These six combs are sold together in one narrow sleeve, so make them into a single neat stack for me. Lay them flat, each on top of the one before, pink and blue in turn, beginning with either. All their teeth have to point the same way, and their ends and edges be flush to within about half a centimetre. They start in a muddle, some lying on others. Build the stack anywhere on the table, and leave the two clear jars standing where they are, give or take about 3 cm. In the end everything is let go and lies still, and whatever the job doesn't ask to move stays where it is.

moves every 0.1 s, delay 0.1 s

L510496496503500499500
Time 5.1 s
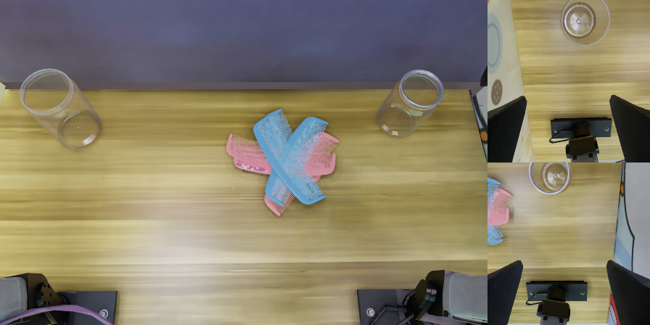C569 R590607323499589545600501500087 L413607320501589545600498500087

L521491492506499499500
L538501492507496498500
L550509494508492498500
L559522494504487497500
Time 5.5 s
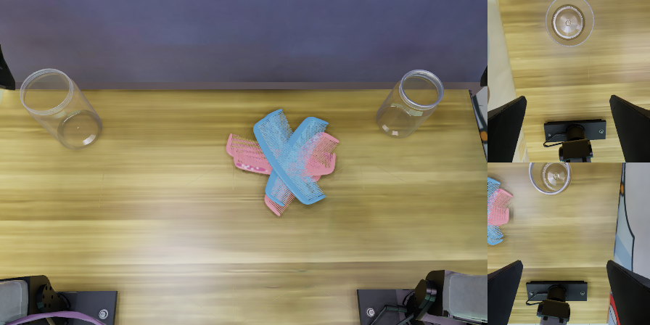C569 R590607323499589545600501500087 L422609319504588548600497498087

L562530497502482497500
L565541501499479499485
L566547505498477501485
L565546506499476501492
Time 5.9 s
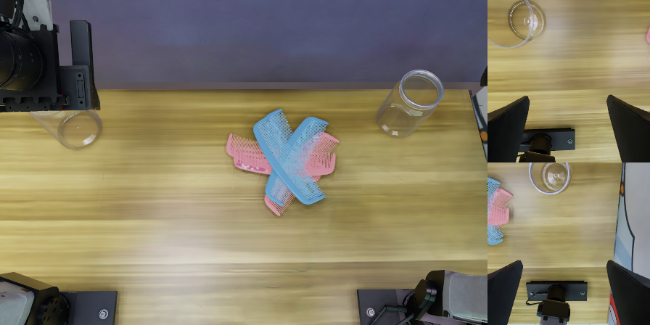C569 R590607323499589545600501500087 L446621319503588547600496502077

L565544506501475501500
L568532507505476498500
L573522511509477496500
L574522510509477497500
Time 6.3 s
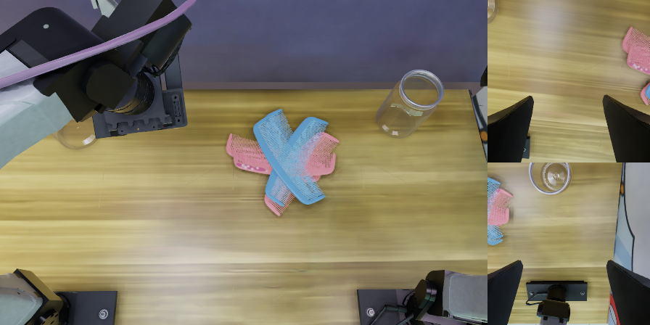C569 R590607323499589545600501500087 L470637318493590543599499517072

L574523509508478497500
L573527507508479497500
L572530506507480497500
L571529506507481497500
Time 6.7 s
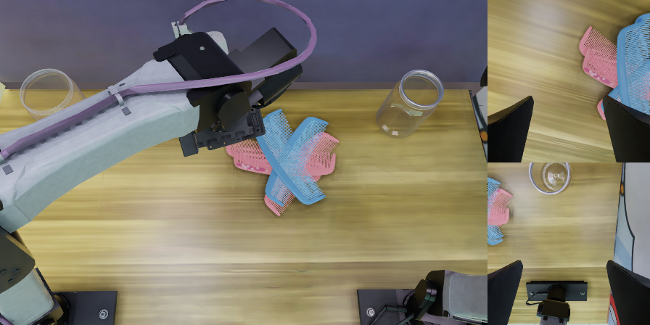C569 R590607323499589545600501500087 L495649319485589543595500532072

L570528506507482497500
L559522506507484497500
L549518505507486496500
L532510506507490496500
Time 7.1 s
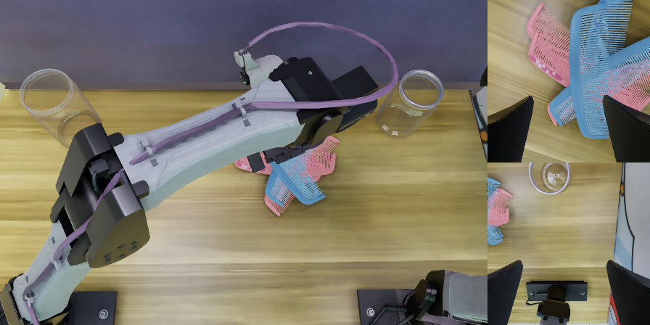C569 R590607323499589545600501500087 L516660319478589541589501545072

L521506507507493496500
L505505509505495499500
L496506511504497501500
L493510511503498503500
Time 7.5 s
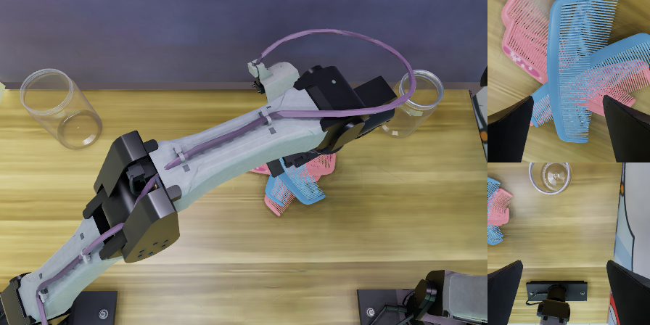C569 R590607323499589545600501500087 L522663320478588542586498550072

L491514510501498504500
L493510511502498503500
L494509510502499503500
L495508508502499503500
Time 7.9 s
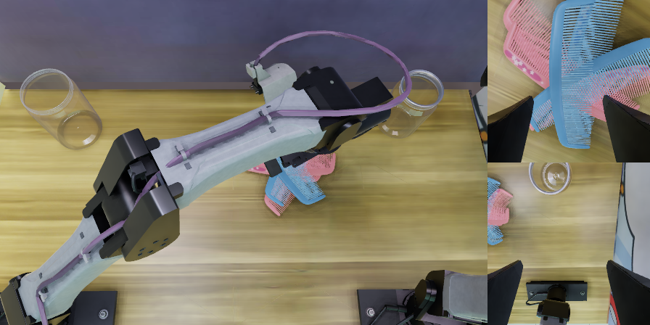C569 R590607323499589545600501500087 L521665321476588541586499551072

L496507507502499503500
L496506507502499503500
L496505507502499502500
L497503507
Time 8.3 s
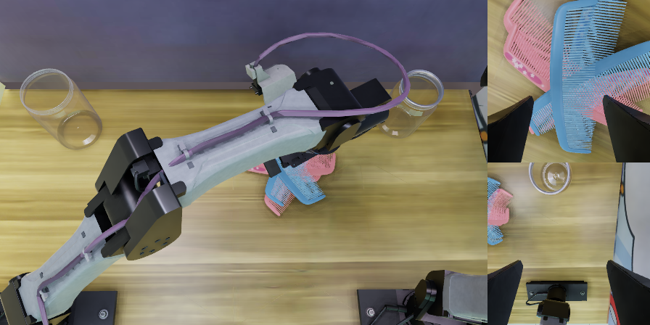C569 R590607323499589545600501500087 L520667321475588541586501551073

L498500505
L498500503
hold
hold
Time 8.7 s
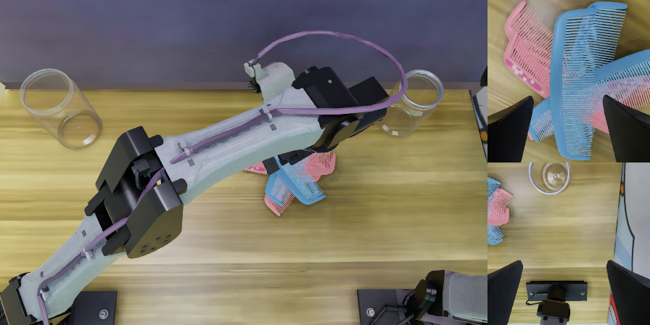C569 R590607323499589545600501500087 L520667323474587542585500552073

hold
hold
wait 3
L503491500500501495500
L506482500499502490500
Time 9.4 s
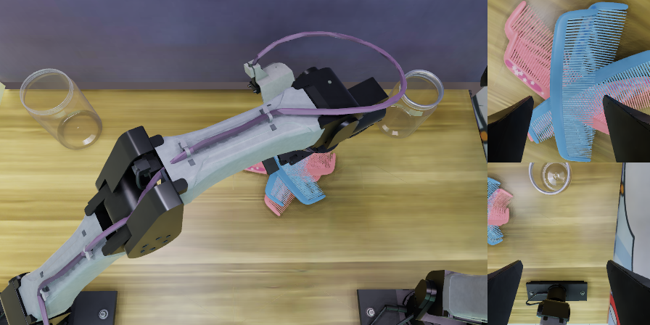C569 R590607323499589545600501500087 L520668323474587543585500552073

L505486500498502490500
L506485500498502490500
L504496499498501494500
L501509497498501499500
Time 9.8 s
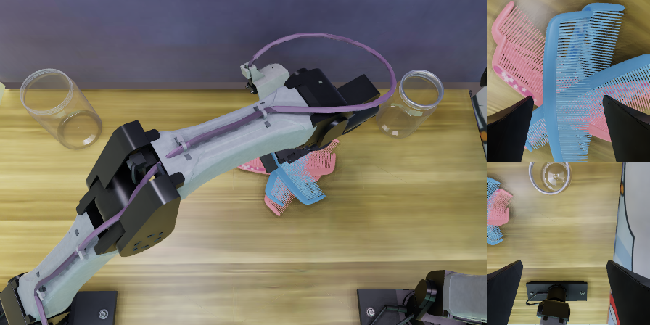C569 R590607323499589545600501500087 L520671324478588542586496552073

L500510497
L499510497498501501500
L499506497
L500502498
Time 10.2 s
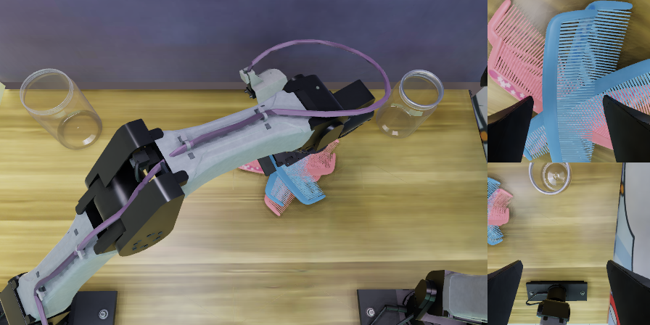C569 R590607323499589545600501500087 L520674324478588541586497551073

L500502498
L501502498
L501502498
L501502498
L501501498
L502500499
L502500499
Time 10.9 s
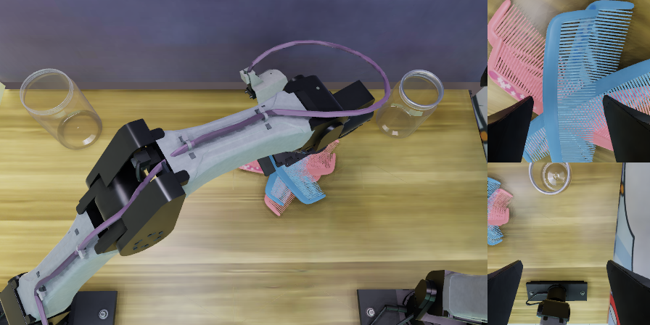C569 R590607323499589545600501500087 L520675324478588541586498551073

L502500499
L502500499
L502500499
hold
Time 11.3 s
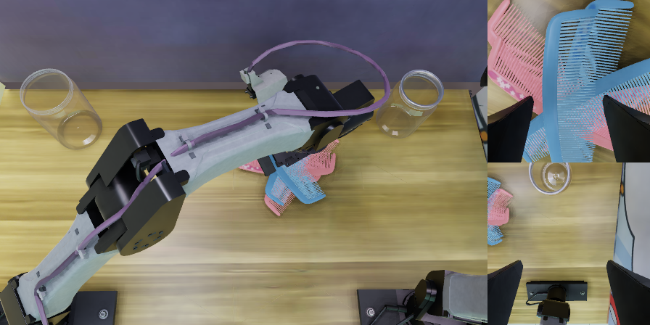C569 R590607323499589545600501500087 L520675324478589541586498551073

hold
hold
hold
L500500500500500500471
L500500500500500500471
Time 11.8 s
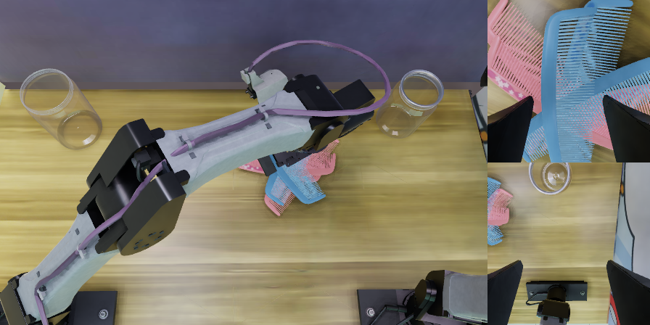C569 R590607323499589545600501500087 L520675324479589540586497551067

L500500500500500500483
L500500500500500500491
L500500500500500500490
L500500500500500500490
L504478502503500497490
L507455504505500493490
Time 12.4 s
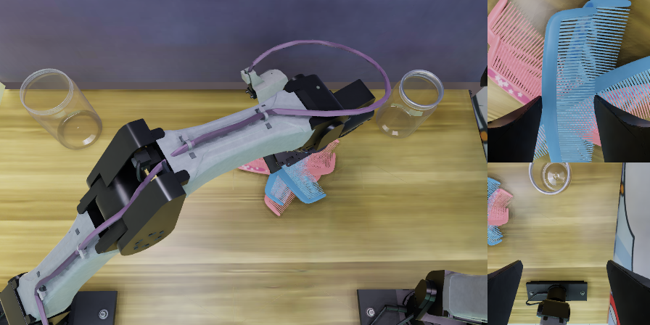C569 R590607323499589545600501500087 L520674324479589540586497551054

R497497496502503499500 L497457503505500495490
R494494491505507499500 L485464499505500499490
R477511495504511500500 L462471493505500499490
R462525499504514501500 L444475489506500498490
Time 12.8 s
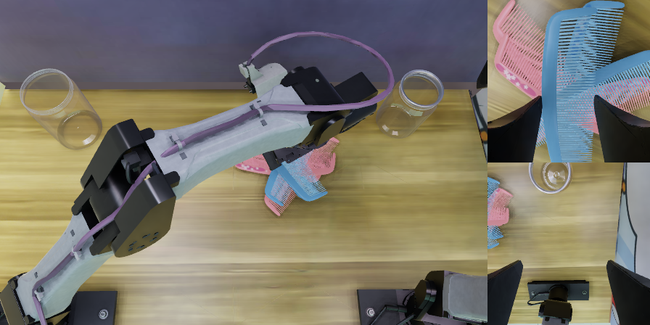C569 R589609322501589545600500498087 L518670323479589540586497551054

R449547503498517502500 L427476487506499498490
R446561507493521502500 L417477485506499499490
R444567508492524502485 L413482482506500500490
R444567510494527501485 L412487481506500502490
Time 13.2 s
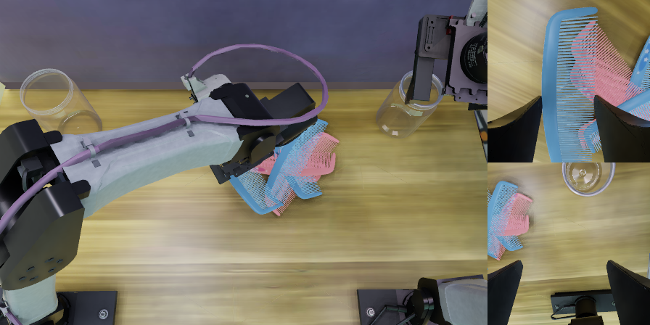C569 R570625324503591542600501490084 L495667316479589541586496552054

R444565509495527501492 L412490479505501502490
R444562508496527501500 L413492479505501501490
R442552513500527503500 L414494478505502501490
R440544518503526504500 L415496478504503502490
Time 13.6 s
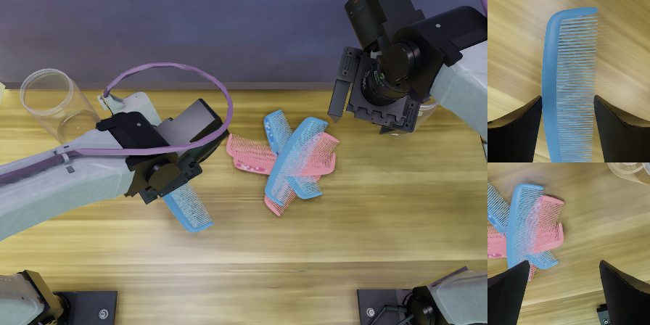C569 R548648326510594533596500472072 L466666308478588543585496553054

R450536516503523504500 L417498478504503503490
R459529514503520504500 L420499478504504503490
R475518511503515503500 L434500481503505504490
R487514506503511501500 L448500483502507504490
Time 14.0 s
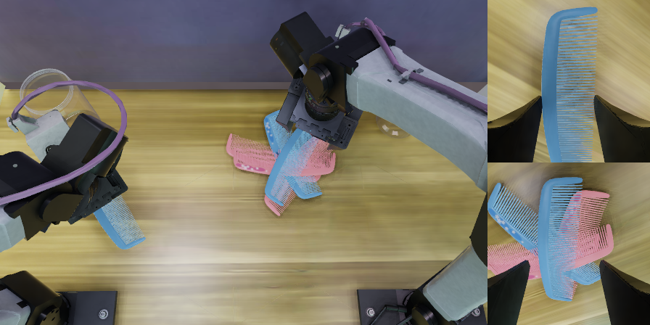C569 R533663328515595527589499455072 L438666300475586545582494556054

R495511503502506500500 L468504488500508504490
R498512499500502499500 L482506492500508503490
R500511496499499499500 L493510494498506502490
R500509496 L497513494497504502490
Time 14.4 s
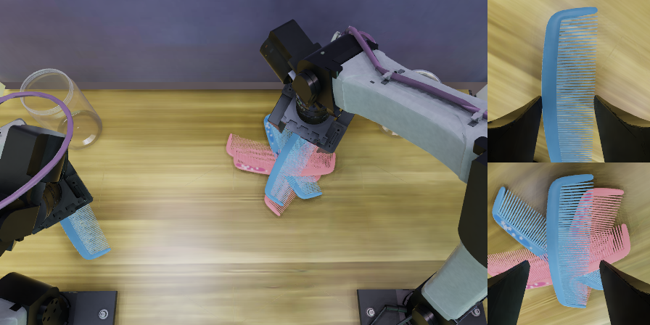C569 R531667328515595527587500450072 L427666297474585546585497553054

R499505498 L498512495497502501490
R498503499 L498511496497501501490
R498502499 L498507497
R498502499 L498505498
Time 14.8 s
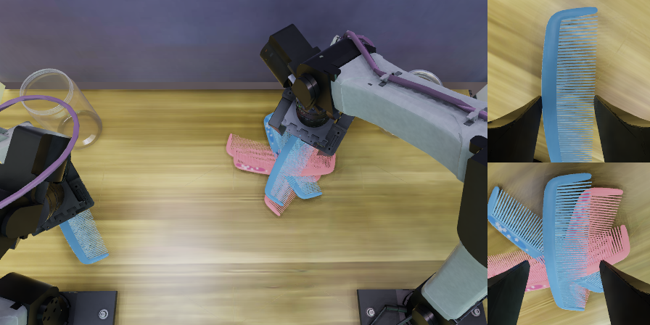C569 R531668328515595526587500450072 L427669296474587543586501551054

R498502499 L498504498
R499502499 L498504498
R500502499 L498504498
L499504498
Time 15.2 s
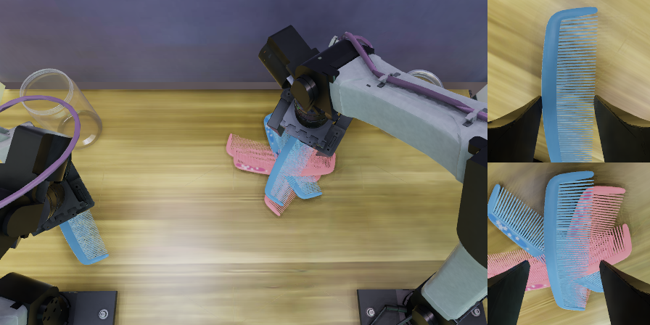C569 R531668327515595527587500451072 L426669296474587542586501550054

L499502499
hold
hold
hold
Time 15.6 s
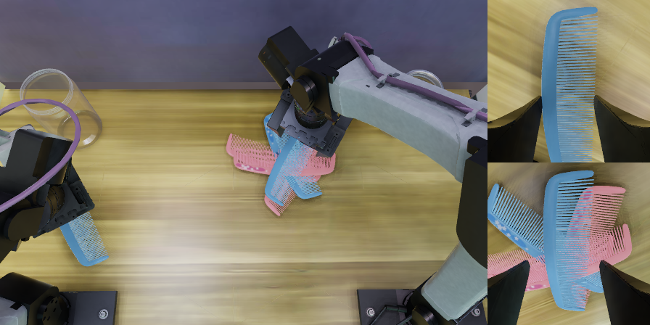C569 R531669327515595527587500451072 L426670295475587543586501550054

hold
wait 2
R500497506500499498500
R499494512501499496500
R501505509500498495500
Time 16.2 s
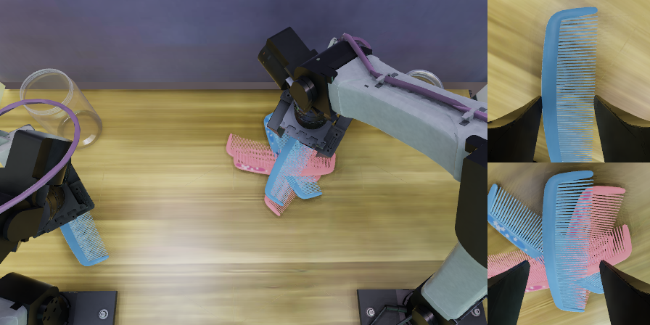C569 R531669327516595526587498451072 L426670295475587543586500550054

R502514505500498495500
R501515502499499498500
R500514498
R500508498
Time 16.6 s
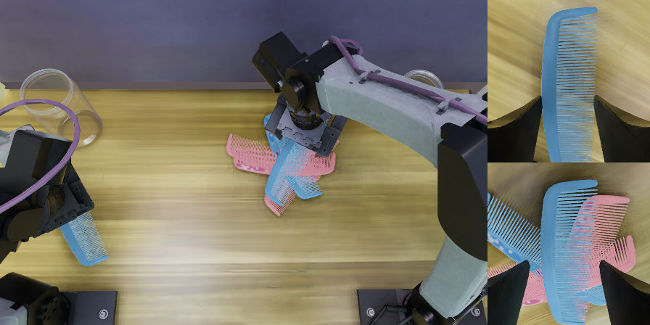C569 R531674328520595525587494452072 L426670295475587543586500550054

R499504499499499501500
R499502499
hold
hold
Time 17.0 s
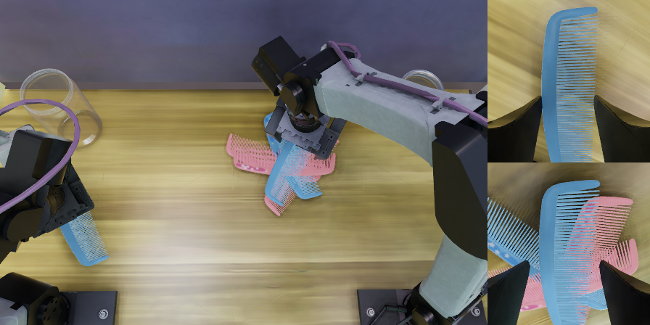C569 R531676328520595524588494452072 L426670295475587543586500550054

hold
hold
R499500499499500501471
R499500500499500501471
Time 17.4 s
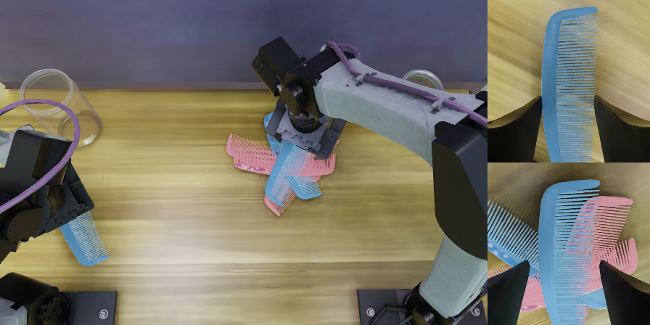C569 R531676328520595524588494453066 L426670295475587543586500550054

R499500500500500501483
R499500500500500501490
R500500500500500500491
R500500500500501500491
R496480505503501503490
R492461511507501505490
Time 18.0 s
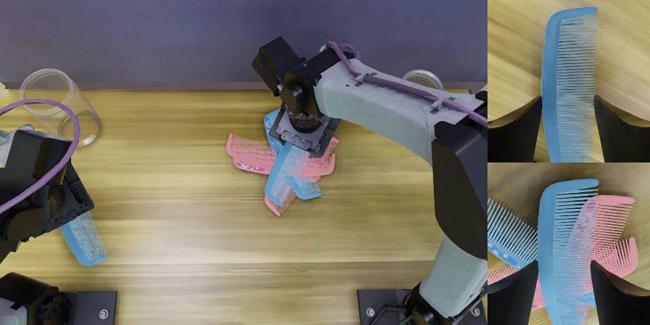C569 R531676328519595524588494453053 L426670295475587543586500550054

R487456508508498506490
R482453506509495507490
R467466483507482505490
R453480463505469504490
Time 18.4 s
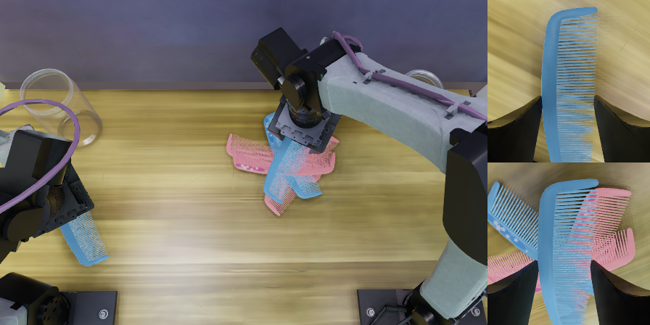C569 R528670327517595526590496456053 L426670295475587543586500550054

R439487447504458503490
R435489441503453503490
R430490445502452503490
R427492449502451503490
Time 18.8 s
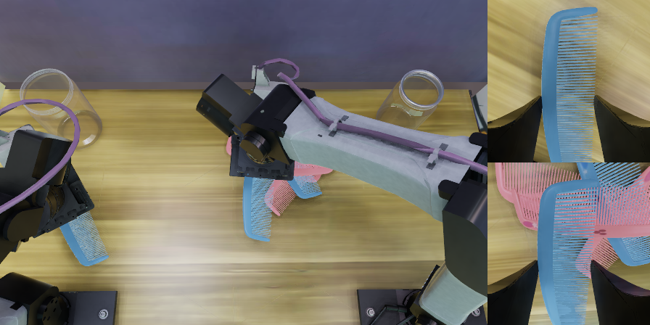C569 R509669309501595531600499499053 L426670295474587543586500551054

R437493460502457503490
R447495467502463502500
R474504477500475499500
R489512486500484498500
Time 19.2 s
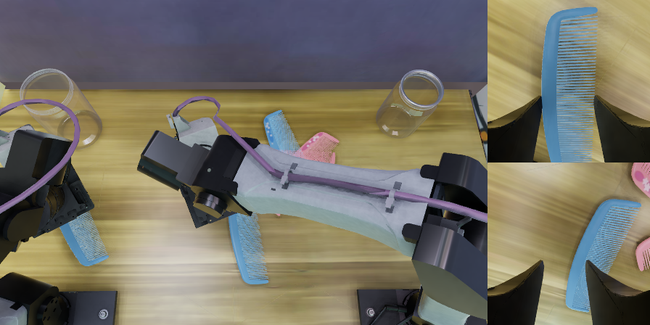C569 R491670294486595528591501542043 L426670295474587543586500551054

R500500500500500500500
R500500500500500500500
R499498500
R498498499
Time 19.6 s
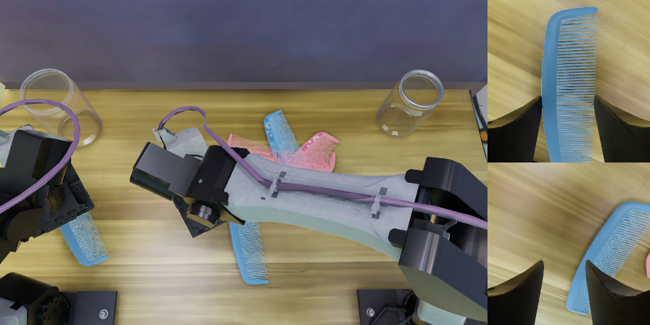C569 R490672292485595527588500548043 L426670295474587543586500551054

R498498500
R498498500
R499498501
R498498501
R499498500
R498498500
R506488508502508503530
R514479516503515505530
R525480514503522504517
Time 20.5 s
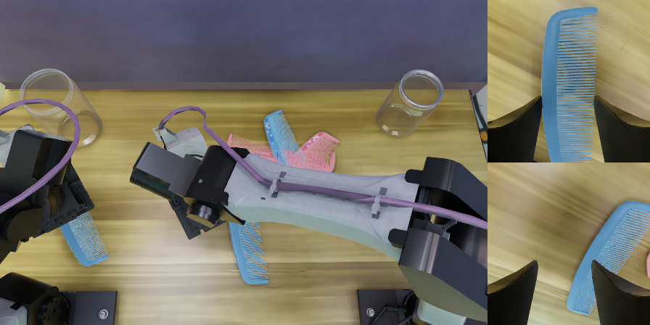C569 R490671292485595527588500547064 L426670295474587543586500551054

R534481513503527504500
R532489510504527504500
R527496509504525504500
R520514508503519501500
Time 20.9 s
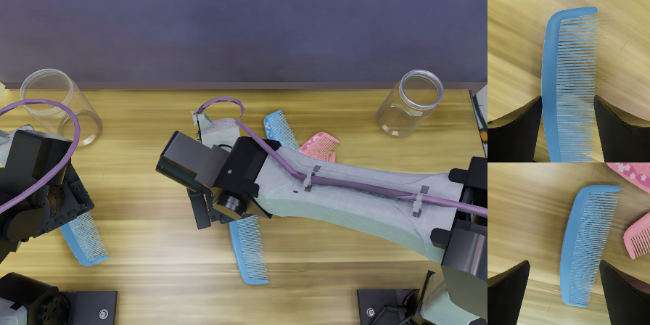C569 R499669295490595530597502526072 L426670295474587543586500551054

R515527507501514498500
R510526501500506497500
R505524495500501496500
R503515494500498497500
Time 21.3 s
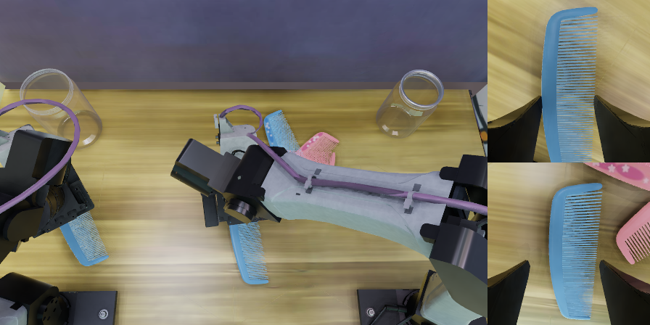C569 R502676295493595531599502515072 L426670295474587543586500551054

R501508494500497498500
R501505495
R502504496
R503504497
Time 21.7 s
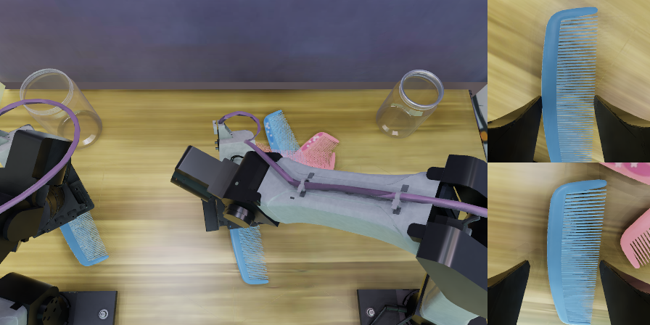C569 R502679294493595530599502516072 L426670295474587543586500551054

R503503498
R503504498
R503503498
R502503498
R501502499
hold
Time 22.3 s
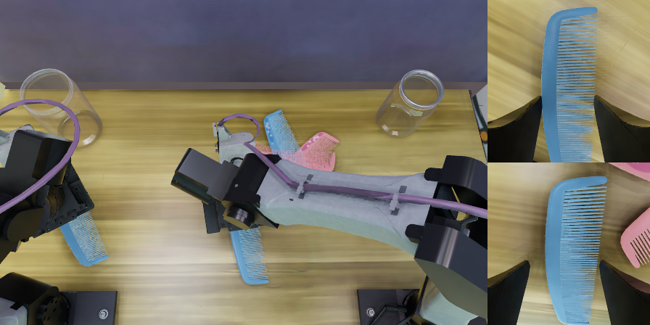C569 R502679293494595530599501517072 L426670295474587543586500551054

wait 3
R502501502
R503503503501500499500
R503502503
R502501503
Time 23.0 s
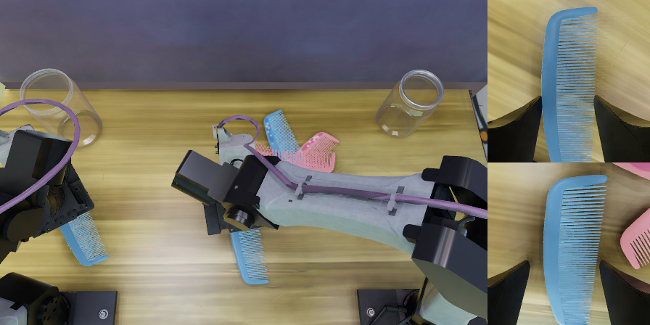C569 R502680293494595530598500518072 L426670295474587543586500551054

R502501503
R502501503
R502501502
R502501503
R502501502
R502501502
hold
R501501501500501499471
R501501500500501499471
R499500499499501500483
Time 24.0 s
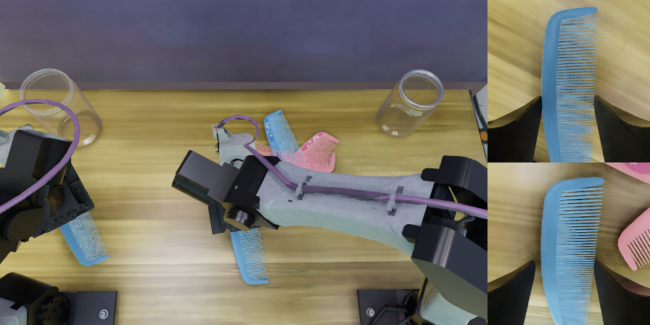C569 R503680294495595531598499518057 L426670295474587543586500551054

R500500499499501500491
R500500499499501500491
R499500499499500500491
R493480502501500504490
R486460506503500508490
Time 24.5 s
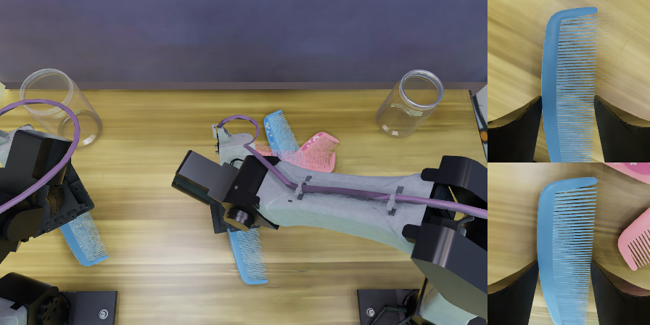C569 R503680293495595531598499518053 L426670295474587543586500551054

R482451506504498509490
R475445506505495511490
R468461502503486507490
R462481499501478503490
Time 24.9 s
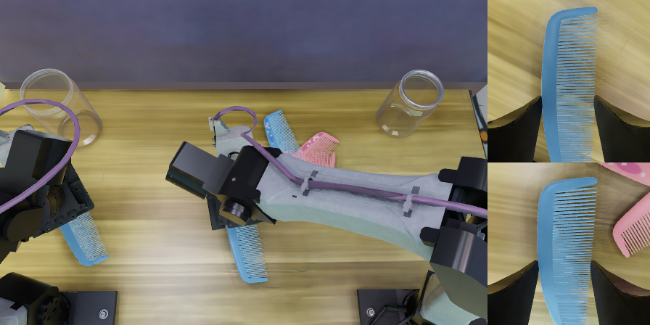C569 R501673294495595531598499519053 L426670295474587543586500551054

R459490495501473502490
R462496493500472501490
R469493495500478504490
R473490498501484506490
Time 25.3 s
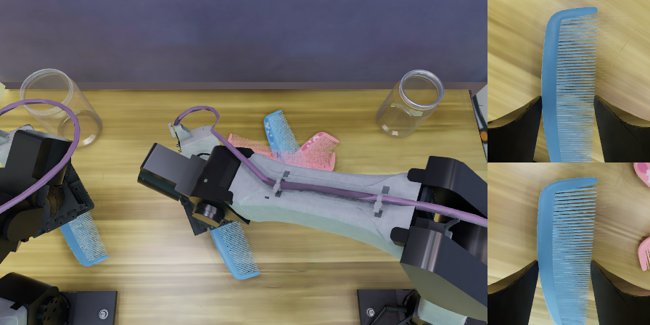C569 R492673293490595530591497540053 L426670295474587543586500551054

R487498496500490503490
R497507493498493501490
R498506493498495501490
R500504493498496501490
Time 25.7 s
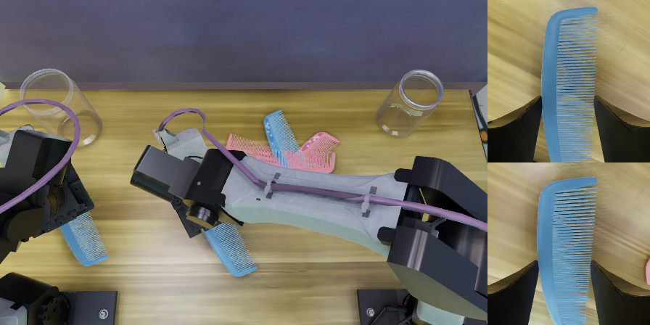C569 R490675293487595529588498548053 L426670295474587543586500551054

R497500494498497502490
R496497495498497502490
R496496495498497502490
R496496495499497502490
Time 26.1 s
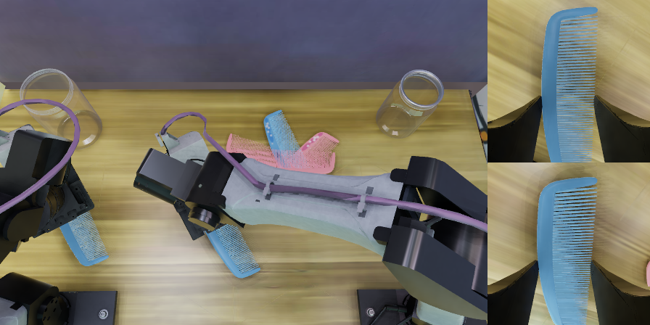C569 R491676293487595529587497549053 L426670295474587543586500551054

R495496495499498502490
R496496496499498502490
R496496497
R497496499
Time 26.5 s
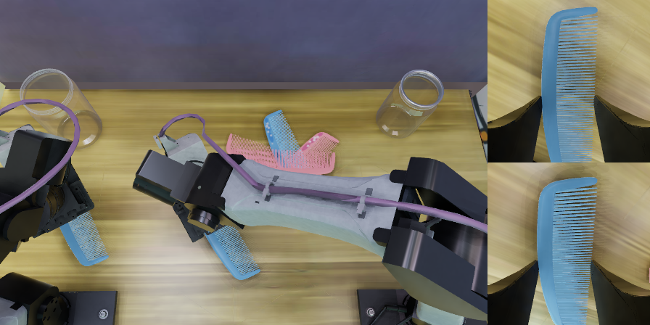C569 R490676292487595527587498550053 L426670295474587543586500551054

R498496500
R498496500
R498496501
R499497501
R499497501
R499497501
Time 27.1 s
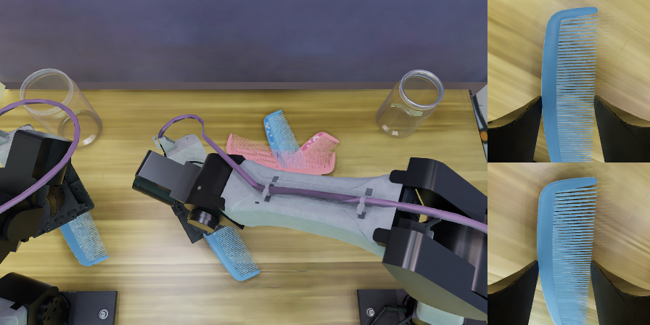C569 R490676292486595527586499551053 L426670295474587543586500551054

R499497501
R499497500
R499497501
R500497501
R500497501
R500497500
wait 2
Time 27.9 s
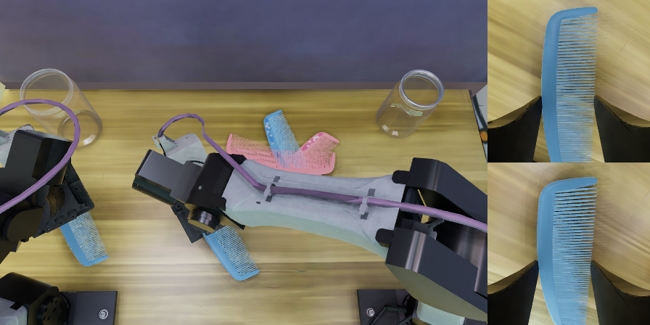C569 R490675292485595527586499551053 L426670295474587543586500551054

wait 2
R504502508500505500490
R507504516501509500490
R506508514501509500490
R506513512501508500490
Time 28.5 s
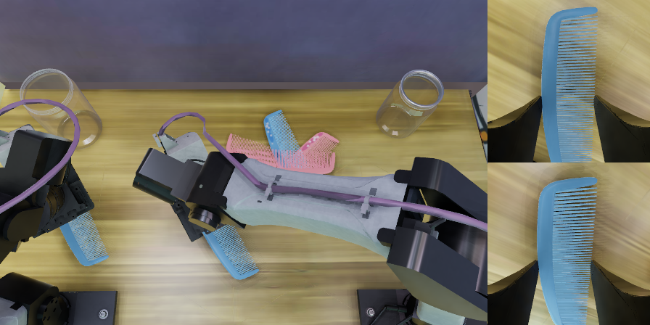C569 R490675293485595527587500549053 L426670295474587543586500551054

R505516502500503498490
R504517495499499497490
R502515493499498497490
R502514492498497497490
